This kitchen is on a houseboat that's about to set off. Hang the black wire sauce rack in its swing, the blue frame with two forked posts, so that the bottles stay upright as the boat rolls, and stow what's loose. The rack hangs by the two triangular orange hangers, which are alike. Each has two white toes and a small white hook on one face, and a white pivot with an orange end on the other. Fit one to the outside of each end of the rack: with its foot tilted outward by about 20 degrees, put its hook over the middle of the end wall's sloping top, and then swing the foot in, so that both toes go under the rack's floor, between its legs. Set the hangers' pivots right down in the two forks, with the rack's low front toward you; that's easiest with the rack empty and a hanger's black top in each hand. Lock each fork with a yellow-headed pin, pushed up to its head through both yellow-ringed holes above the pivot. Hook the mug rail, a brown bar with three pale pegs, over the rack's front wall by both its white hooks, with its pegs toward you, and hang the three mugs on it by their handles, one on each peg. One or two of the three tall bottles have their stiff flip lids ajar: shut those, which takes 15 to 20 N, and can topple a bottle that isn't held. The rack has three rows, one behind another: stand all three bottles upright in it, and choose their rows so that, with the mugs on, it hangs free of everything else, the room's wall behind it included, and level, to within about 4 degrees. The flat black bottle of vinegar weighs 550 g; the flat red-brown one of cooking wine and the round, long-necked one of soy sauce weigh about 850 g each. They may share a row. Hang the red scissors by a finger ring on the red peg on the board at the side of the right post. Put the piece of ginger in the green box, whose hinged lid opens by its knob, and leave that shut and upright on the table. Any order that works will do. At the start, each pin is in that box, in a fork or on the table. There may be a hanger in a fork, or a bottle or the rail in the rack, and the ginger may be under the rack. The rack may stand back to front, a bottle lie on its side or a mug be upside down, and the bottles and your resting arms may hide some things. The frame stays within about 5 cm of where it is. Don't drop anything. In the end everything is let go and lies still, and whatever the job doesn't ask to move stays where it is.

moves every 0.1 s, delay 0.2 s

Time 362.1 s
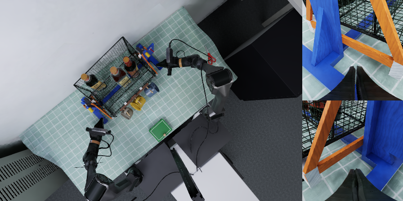C588 R509765314412548500496492600000 L424760231514548586599500484000

hold
hold
hold
R496501499 L501501504
R492501498 L503502508
R486502497 L505503513502500500500
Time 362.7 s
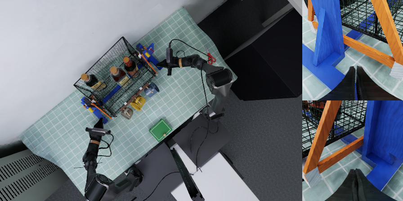C588 R509765314412548500496492600000 L424760231514548586599500484000

R482503496499501501500 L507505517
R482503496 L509507518502500500500
R484504497 L509509517
R488503498 L509508513
R491502498 L508507510
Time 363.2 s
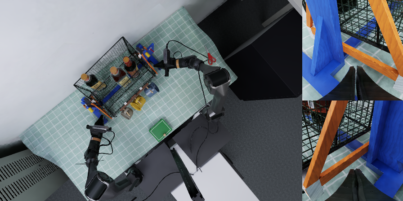C588 R504765312411546499496494600000 L425760237512546588599502486000

R493502497 L508505508
R493502496 L508505507
R494502496 L508505506
R494502494 L508505506
R493502492 L508505506
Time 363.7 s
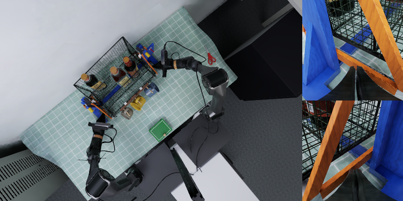C588 R501765312411546500497494600000 L427760240512546588599502486000

R492502490 L509505506
R492501488 L511505507
R491500486 L513504508
R491500484500497500500 L515504508500503499500
R490500483500496500500 L517504508500504499500
